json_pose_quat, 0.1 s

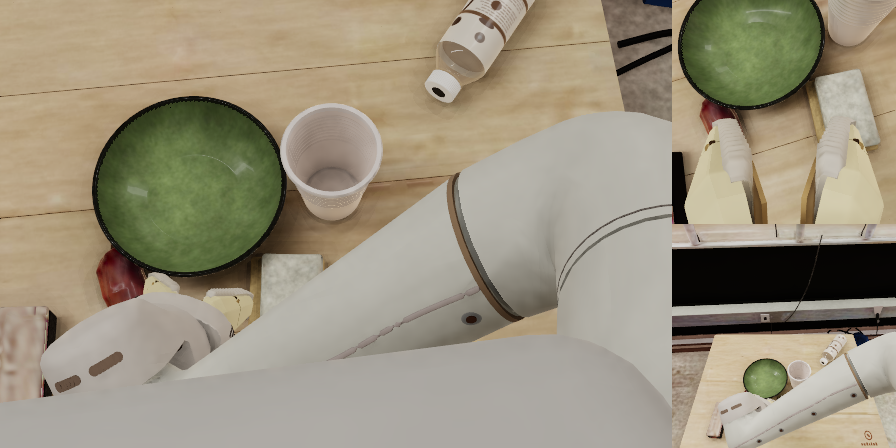R 424 55 144, 52 -9 -85, -32 -94 -9, 67. Camera 153 -38 1077, 33 -4 -94, -13 -99 0
{"arm": {"position": [0.424, 0.055, 0.144], "rotation": [0.000, 0.947, -0.168, 0.275], "gripper": 0.067}}

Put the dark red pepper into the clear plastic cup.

{"arm": {"position": [0.415, 0.105, 0.109], "rotation": [-0.001, 0.955, -0.077, 0.286], "gripper": 0.064}}
